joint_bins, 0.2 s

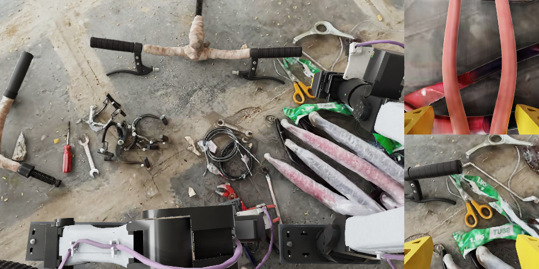R joints -11 97 38 8 -9 -4, 377 -314 218, 64 4 -77, -3 -100 -8, 67. L joints -85 141 49 27 -5 -10, 44 -105 28, 12 -42 -90, -96 -28 0, 66. Camera 54 5 921, 25 0 -97, 1 -100 0

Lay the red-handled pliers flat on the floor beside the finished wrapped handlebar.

128 128 128 128 128 128 185 129 128 128 128 128 129 180
